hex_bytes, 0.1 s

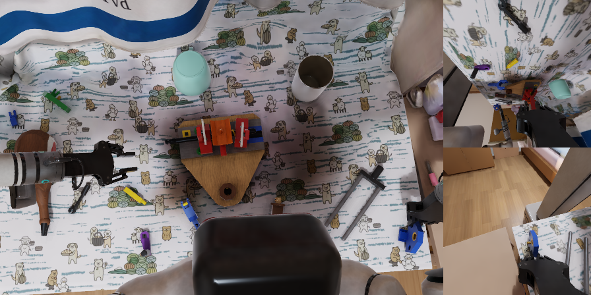R 439 929 20, -8 93 -36, -98 -1 20, 12. L -192 815 136, 78 60 16, -17 -5 99, 26. Camera 964, 0 98 20, 100 0 0

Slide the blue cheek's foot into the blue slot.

80A85C7B981B7D76A3FFF800800800800800800977
